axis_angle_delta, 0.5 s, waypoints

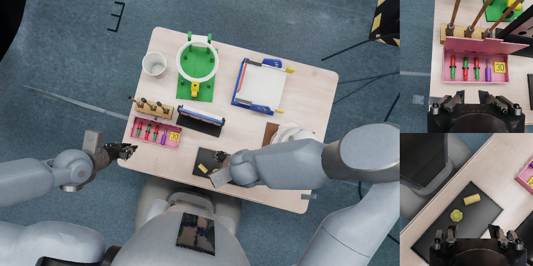R 223 -48 98, -8 18 -98, 74 67 6, 55. L 209 271 127, 26 -25 -93, 0 -97 26, 26. Camera 273 36 1138, 4 1 -100, 26 -97 0

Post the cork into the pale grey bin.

right position: -2.5 4.2 -3.4; rotation: -0.16 0.08 0.98 18.6; gripper: 5.6
left position: 0.0 0.0 0.0; gripper: 2.6
